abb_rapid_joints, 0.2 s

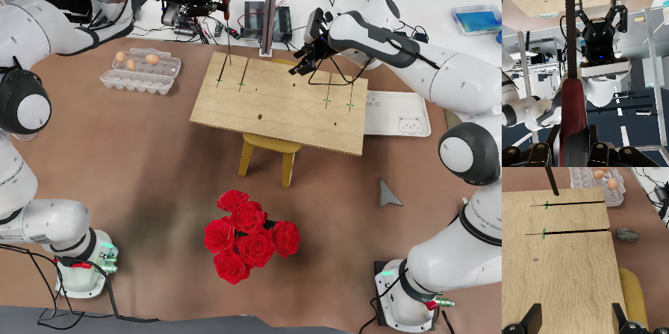R joints 11 21 19 -98 37 137 -76, 620 -102 327, 11 63 -77, 98 -18 0, 71. L joints 6 17 -25 -90 -78 103 -69, 588 117 566, -13 -98 -13, 98 -15 13, 30. Camera -206 -18 1196, 44 3 -90, 9 -100 2
T_ROB_R: MoveAbsJ [10.7,20.5,18.5,-98.0,37.0,137.1,-76.4], vmax, fine, tool0;
T_ROB_R: g_MoveTo 70.6;
T_ROB_L: MoveAbsJ [5.6,16.6,-24.5,-89.9,-78.2,102.6,-69.3], vmax, fine, tool0;
T_ROB_L: g_MoveTo 29.7;

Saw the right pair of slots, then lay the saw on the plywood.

T_ROB_R: MoveAbsJ [7.1,12.4,19.4,-103.9,43.2,134.4,-82.7], vmax, fine, tool0;
T_ROB_R: g_MoveTo 70.3;
T_ROB_L: MoveAbsJ [3.2,15.9,-26.1,-92.5,-80.2,108.2,-64.0], vmax, fine, tool0;
T_ROB_L: g_MoveTo 0.2;
